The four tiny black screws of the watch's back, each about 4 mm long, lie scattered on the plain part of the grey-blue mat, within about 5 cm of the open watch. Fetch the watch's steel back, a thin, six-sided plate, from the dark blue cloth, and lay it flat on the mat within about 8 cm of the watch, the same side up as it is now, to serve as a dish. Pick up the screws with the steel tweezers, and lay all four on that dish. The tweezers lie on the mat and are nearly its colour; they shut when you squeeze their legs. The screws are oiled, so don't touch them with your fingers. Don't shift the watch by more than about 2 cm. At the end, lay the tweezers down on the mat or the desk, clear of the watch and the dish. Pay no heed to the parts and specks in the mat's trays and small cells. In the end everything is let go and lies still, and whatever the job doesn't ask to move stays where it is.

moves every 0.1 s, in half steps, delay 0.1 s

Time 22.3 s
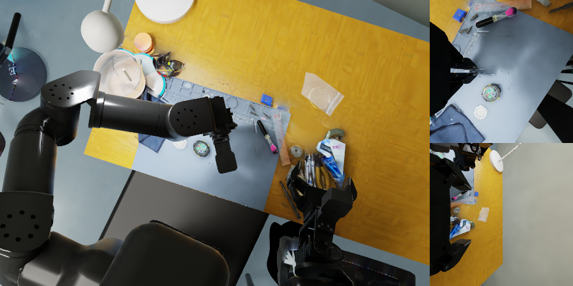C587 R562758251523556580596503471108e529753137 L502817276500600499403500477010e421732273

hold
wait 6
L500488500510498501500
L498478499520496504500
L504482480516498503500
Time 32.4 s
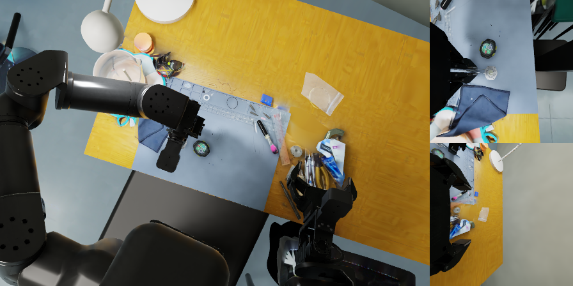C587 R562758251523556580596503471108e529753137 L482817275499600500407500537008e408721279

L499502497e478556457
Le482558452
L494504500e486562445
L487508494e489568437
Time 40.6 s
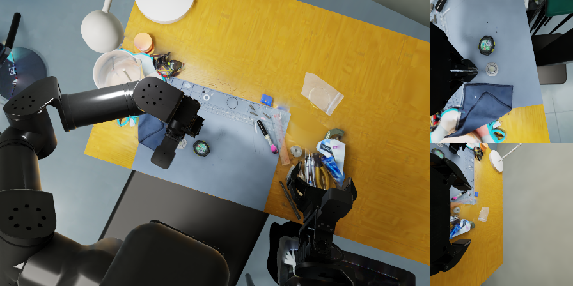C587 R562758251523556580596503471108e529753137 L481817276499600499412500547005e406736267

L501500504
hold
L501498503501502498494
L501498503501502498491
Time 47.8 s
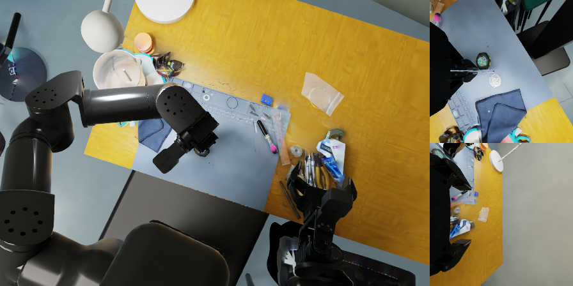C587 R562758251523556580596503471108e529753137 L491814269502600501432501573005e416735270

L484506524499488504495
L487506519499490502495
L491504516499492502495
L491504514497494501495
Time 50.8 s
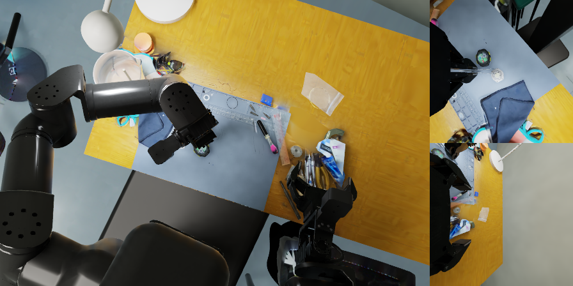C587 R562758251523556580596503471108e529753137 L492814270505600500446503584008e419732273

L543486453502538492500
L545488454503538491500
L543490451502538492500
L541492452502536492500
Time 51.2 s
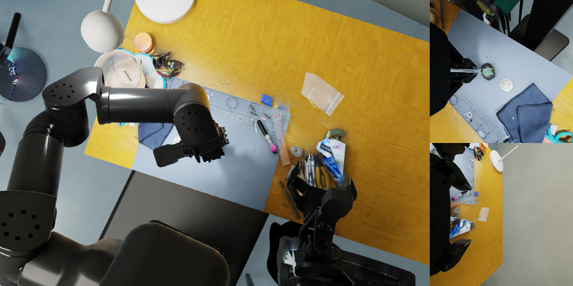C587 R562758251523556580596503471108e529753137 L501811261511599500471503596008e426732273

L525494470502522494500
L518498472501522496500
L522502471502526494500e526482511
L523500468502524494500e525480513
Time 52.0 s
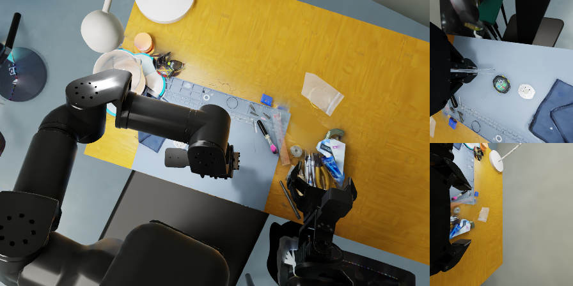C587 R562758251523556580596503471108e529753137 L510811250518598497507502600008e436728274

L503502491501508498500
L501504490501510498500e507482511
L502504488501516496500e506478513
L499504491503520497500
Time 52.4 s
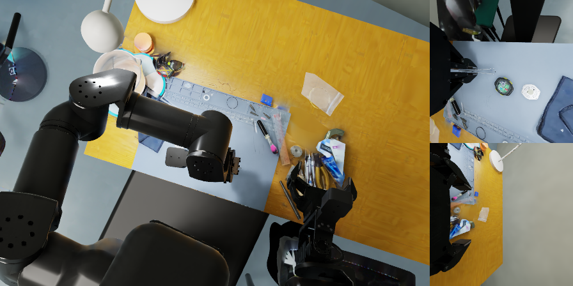C587 R562758251523556580596503471108e529753137 L510812248520598495515502599008e437727275

L498506487501520496500
L499504491501512496500
L497500495
hold
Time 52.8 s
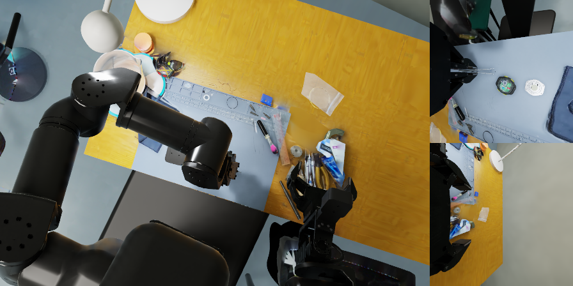C587 R562758251523556580596503471108e529753137 L510813246521598494526500597008e438725277

hold
hold
L499504504
L497506503
L497506501
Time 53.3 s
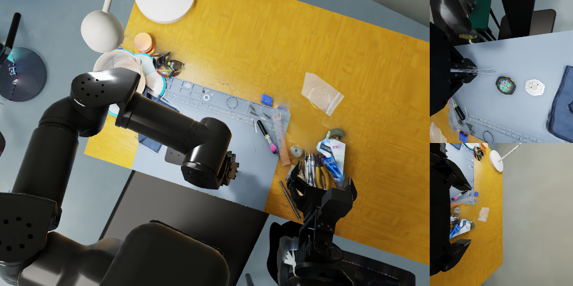C587 R562758251523556580596503471108e529753137 L510813246522597494526500597008e437725277

L498508499
L500508500
L499508497
L499506496500500500491
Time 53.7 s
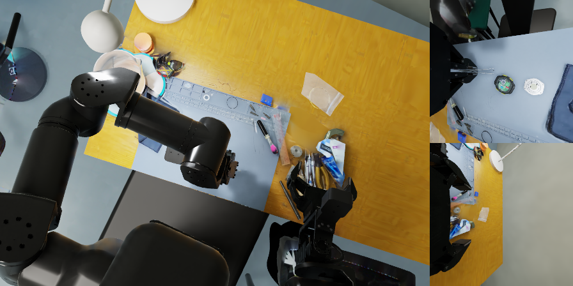C587 R562758251523556580596503471108e529753137 L510814247522597495526500597008e437725277

L499504496500500500491
L499502496
L499502496
L499502496
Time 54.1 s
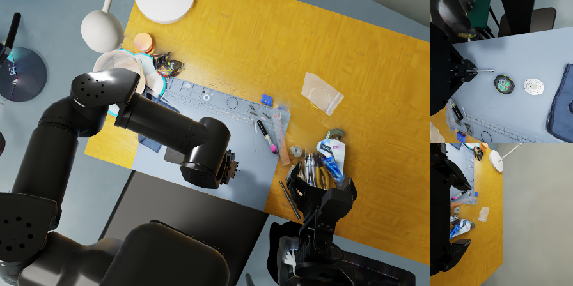C587 R562758251523556580596503471108e529753137 L510815247522597495526499597003e437725277

hold
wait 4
L500494500
L500486500
L504490499501492509497
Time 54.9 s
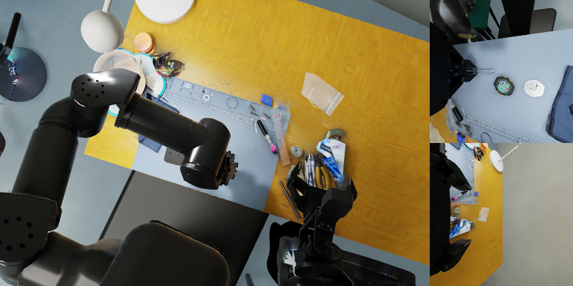C587 R562758251523556580596503471108e529753137 L510814246522597494526500597003e438725276

L509498499503484518497
L515506492502482520497
L511508491502482520497
L506506496503488511497e535492490
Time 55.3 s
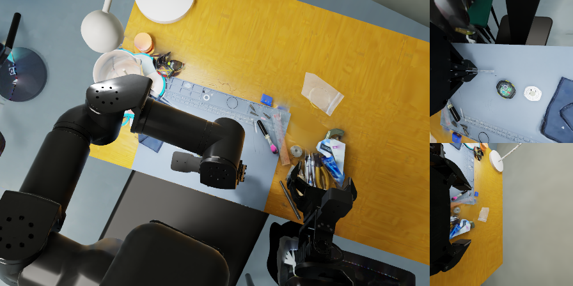C587 R562758251523556580596503471108e529753137 L511814245510599498516500599003e445727272

L504508501501490511497e530486497
L500510513504488514497
L504508508504488514497
L501510504502494507497
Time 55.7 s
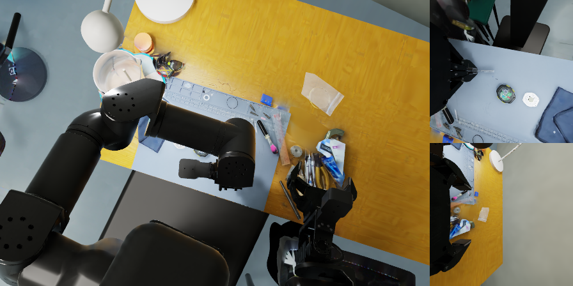C587 R562758251523556580596503471108e529753137 L512815244502600499507501600003e452726270

L499510502
L496508501e504490506
L497508501e504488506
L497504503501500503514
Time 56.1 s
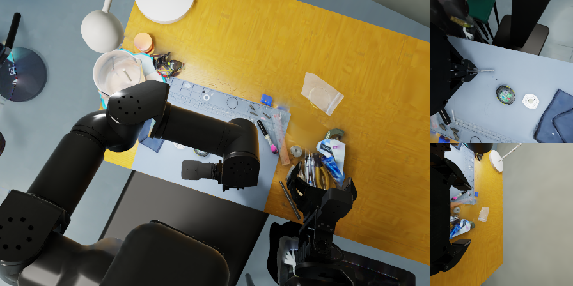C587 R562758251523556580596503471108e529753137 L513817244500600500505500600003e454726269

L497502501501500503505
hold
hold
hold
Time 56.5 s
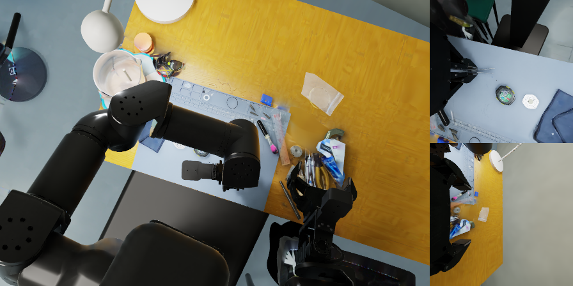C587 R562758251523556580596503471108e529753137 L512817244499600500505500600008e455725269

hold
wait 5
L500500500501500498492
L500500500501500498492
hold
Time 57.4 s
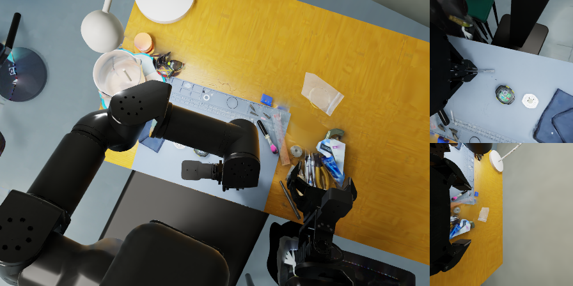C587 R562758251523556580596503471108e529753137 L512817244499600500505500600004e455725269

hold
hold
L500500500500500500514
L500500500500500500506
hold
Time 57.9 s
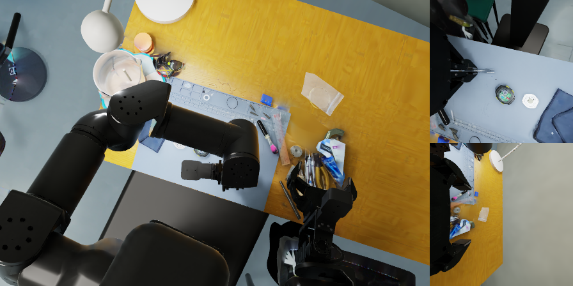C587 R562758251523556580596503471108e529753137 L512817244500600500505500600008e455725269

hold
hold
hold
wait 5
L500500500500500500490
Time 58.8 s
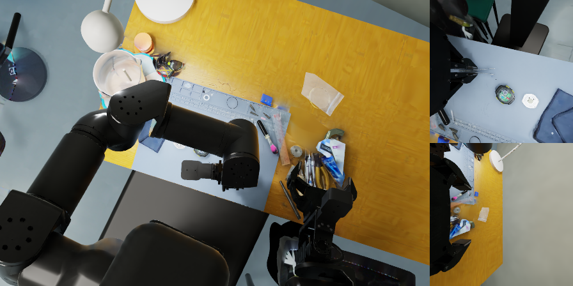C587 R562758251523556580596503471108e529753137 L512817244500600500505500600009e455725269

L500500500500500500490
hold
hold
hold
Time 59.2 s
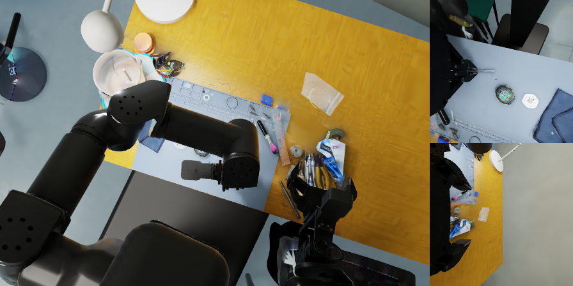C587 R562758251523556580596503471108e529753137 L512817244500600500505500600003e455725269

L500500500500500500514
L500500500500500500505
hold
hold
hold
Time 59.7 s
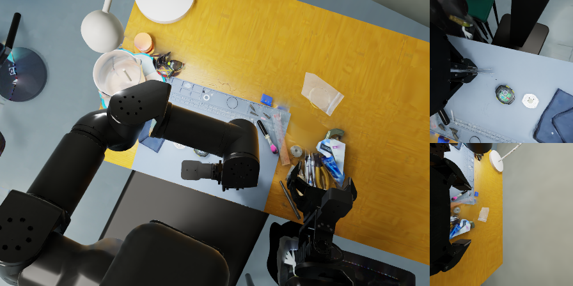C587 R562758251523556580596503471108e529753137 L512817244500600500505500600008e454725270

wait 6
L498488493497512491500
L497476489496522480500
L498478499498518480500
L498488508498512487500
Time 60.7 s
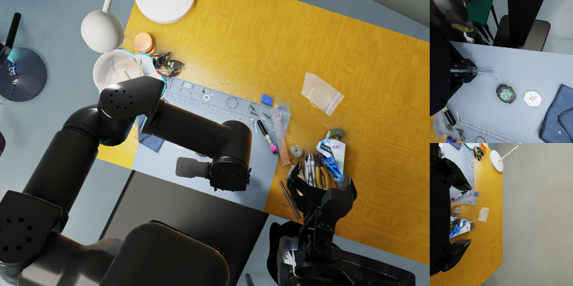C587 R562758251523556580596503471108e529753137 L512815243508600498514500599007e450725272

L498494512499510491500
L498494512498508493500
L498494512498508493500
L496494513500508494500
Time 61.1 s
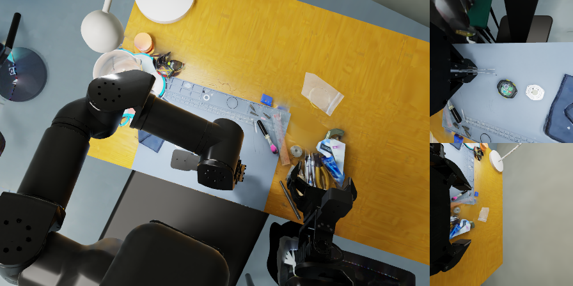C587 R562758251523556580596503471108e529753137 L511814245514599496520501598007e445723275

L497494509500506494500
L501496504
hold
hold
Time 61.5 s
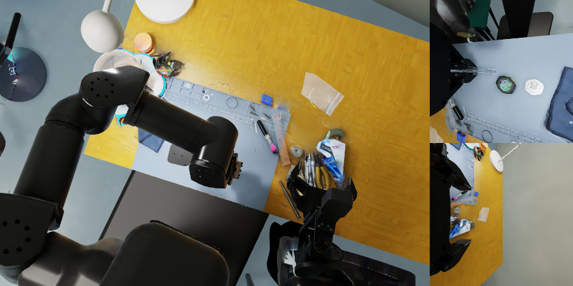C587 R562758251523556580596503471108e529753137 L511813247518598495524500597007e442721277

hold
L502500501
L502504501
L502506501
L500508500
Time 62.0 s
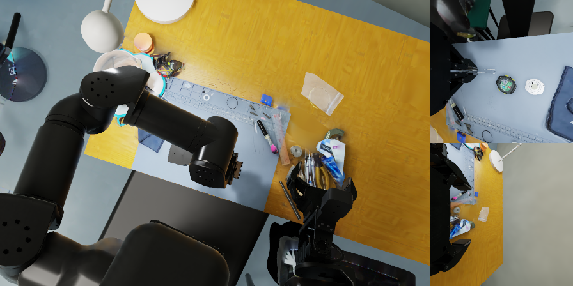C587 R562758251523556580596503471108e529753137 L511814247518598495524500597007e442721277

L500508500
L501508498
L499506497499500502492
L499504496499500502492
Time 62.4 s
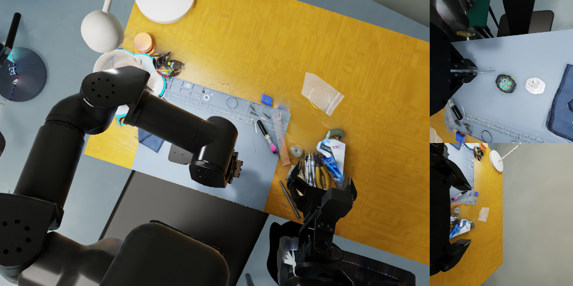C587 R562758251523556580596503471108e529753137 L511815247518598496524500597006e442721277

L499502496500500500495
L499502497500500500495
L499502497500500500495
hold
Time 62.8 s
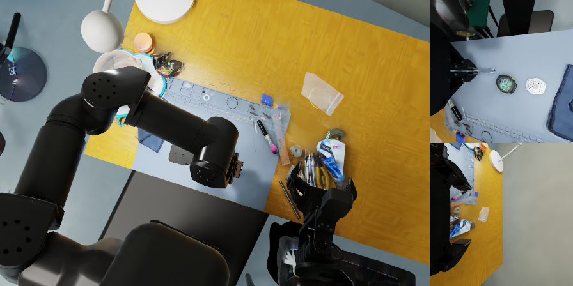C587 R562758251523556580596503471108e529753137 L511815247518598496524500597005e442722277

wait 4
L502496507499484504495
L503492516498466508495
L498482527498462508495
L489476528498462506495
L467482536500460506495
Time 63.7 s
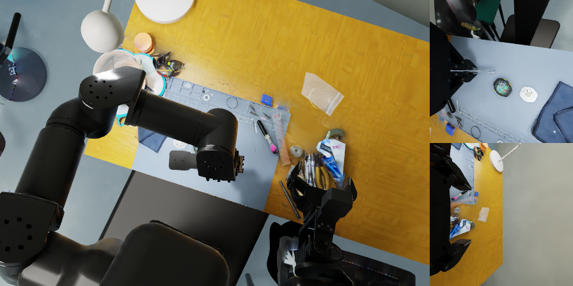C587 R562758251523556580596503471108e529753137 L510813250513599497503502600005e440724276

L452490537500460506495
L445498541498464508495
L445500545498464506495
L465500535501476504495
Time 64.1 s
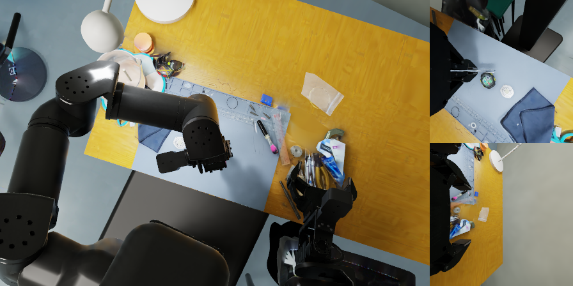C587 R562758251523556580596503471108e529753137 L500811257508600499475503597005e430726277

L471504537499478504495
L471506549499472504495
L469506551501476504495
L478506541501478504495
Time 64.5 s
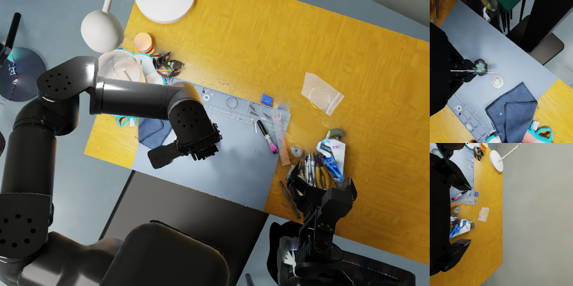C587 R562758251523556580596503471108e529753137 L493813265505600500458502591005e422725278

L483506539499476504495
L483506539501478504495
L489504528501484503495
L493504521499484502495
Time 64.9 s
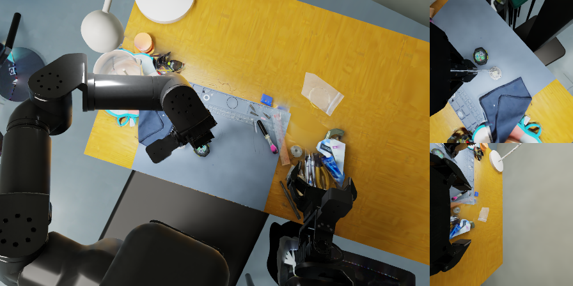C587 R562758251523556580596503471108e529753137 L489814271502600500445501583005e419725278

L491504520499482504495
L491504520501484503495
L494502517501486503495
L494502513499488502495
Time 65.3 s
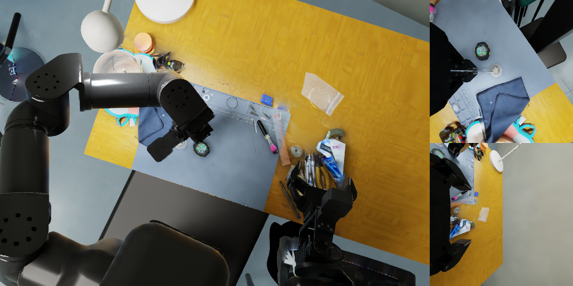C587 R562758251523556580596503471108e529753137 L487815274500600499436500577005e418726278

L498502514500490500495
L499504510
L500504506
L501504503
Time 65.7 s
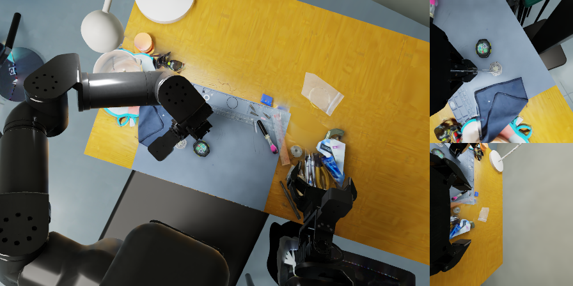C587 R562758251523556580596503471108e529753137 L486816276499600499432500573005e417726277

L503502503
L503500503500500500514
hold
hold
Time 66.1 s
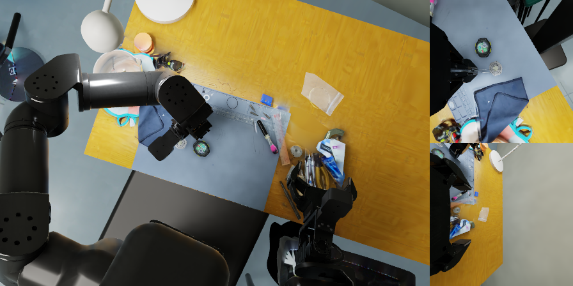C587 R562758251523556580596503471108e529753137 L486817276499600499431500573010e417726277

L504498501500502500493
L501498503500502500491
L501498503502500501494
hold
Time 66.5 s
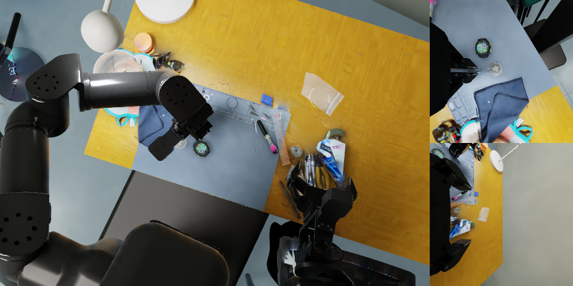C587 R562758251523556580596503471108e529753137 L486817276499600499432500573008e418726277

hold
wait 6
L499494502501498498500
L499488502501496498500
L520484490500494500500
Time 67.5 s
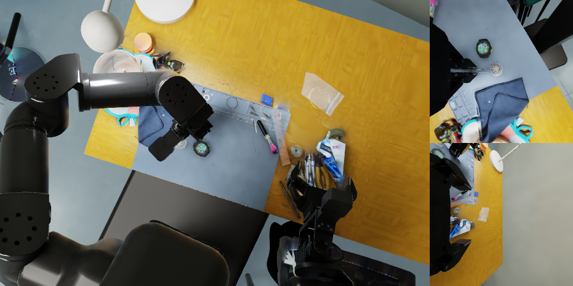C587 R562758251523556580596503471108e529753137 L487816276499600499431500573008e418726277

L547482473
L565488462499498497500
L563496462501496498500
L554500465
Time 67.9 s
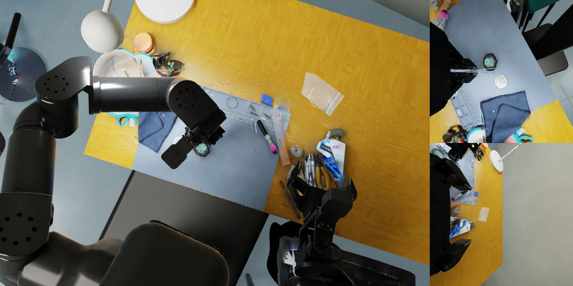C587 R562758251523556580596503471108e529753137 L496813271500600500429500570008e423728276

L552504464498498499500
L545508471
L537508472499496502500
L528508478
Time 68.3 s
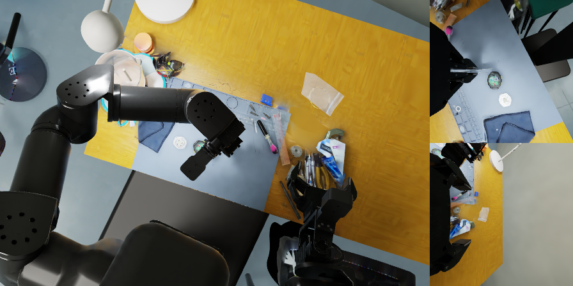C587 R562758251523556580596503471108e529753137 L507813265500600500428500569008e431730274

L520506483
L514508488
L512512489500498500500
L510512489
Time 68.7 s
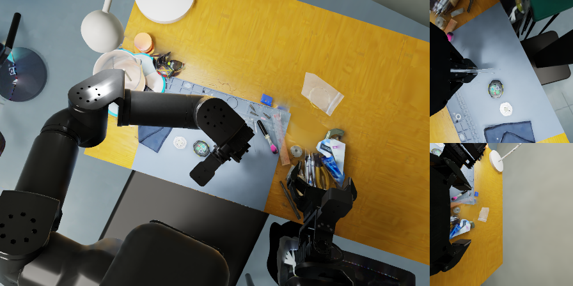C587 R562758251523556580596503471108e529753137 L511814262500600500427500568008e436731272

L509510490
L509508492498498499500
L506508494
L502510494
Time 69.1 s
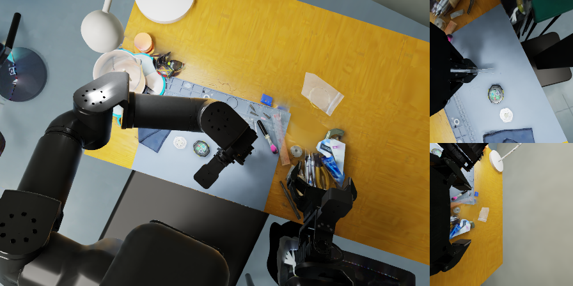C587 R562758251523556580596503471108e529753137 L513815261500600500426500567008e438732271

L501510496
L499510497
L499508497
L499506496
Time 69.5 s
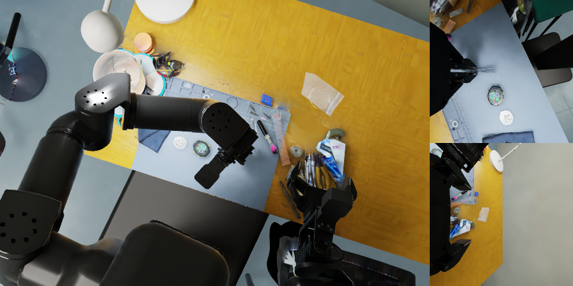C587 R562758251523556580596503471108e529753137 L513817261500600500426500567008e438732271

L499504496
L499504496
L499504497
L499502497
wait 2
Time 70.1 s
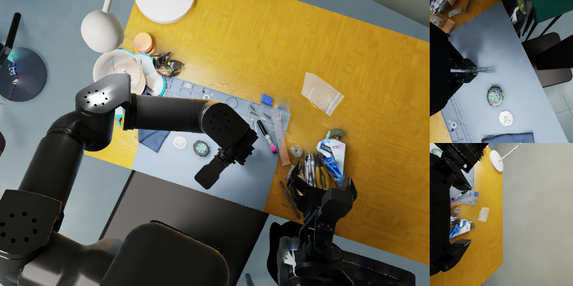C587 R562758251523556580596503471108e529753137 L513817261500600500426500567008e439732270

L501500498500500500516
L500500500500500500516
L500494500500500500511
L500488500
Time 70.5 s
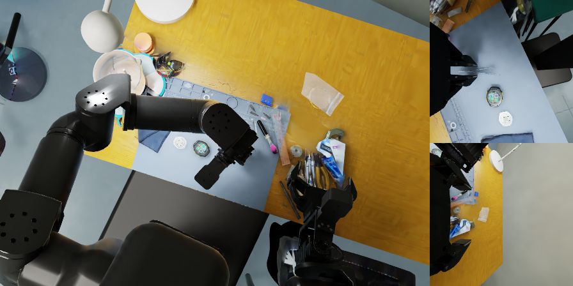C587 R562758251523556580596503471108e529753137 L513817261500600500426500567021e438732270

L499462497500500500513
L495440496502498501513
L494426485501498498523
L489424475501500498517
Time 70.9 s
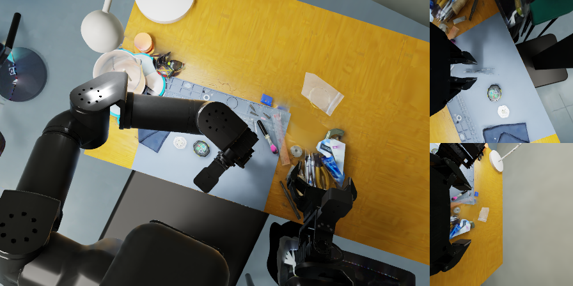C587 R562758251523556580596503471108e529753137 L512809259499600499426499567036e436732272

L494454485501500498510
L501486496
hold
hold
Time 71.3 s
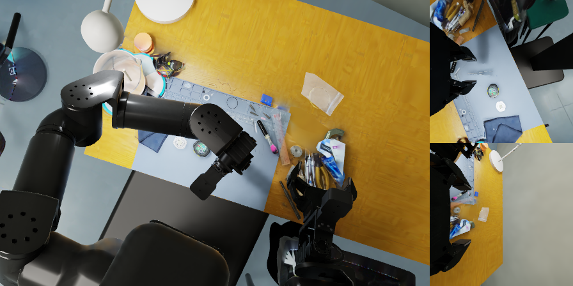C587 R562758251523556580596503471108e529753137 L511801256500600500426500567049e433731273

hold
hold
hold
hold
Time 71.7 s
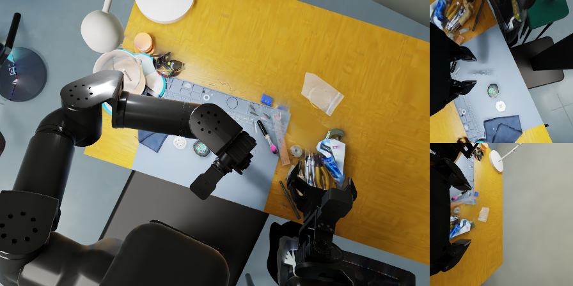C587 R562758251523556580596503471108e529753137 L511801256500600500426500567049e433731273

hold
hold
hold
hold
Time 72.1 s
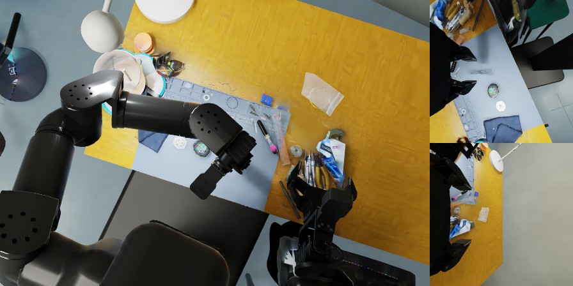C587 R562758251523556580596503471108e529753137 L511801256500600500426500567049e433731273

hold
hold
hold
hold
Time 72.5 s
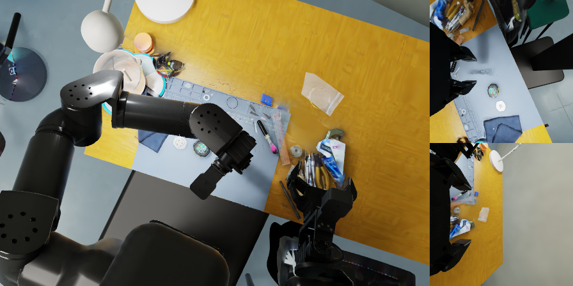C587 R562758251523556580596503471108e529753137 L511801256500600500426500567049e433731273

done
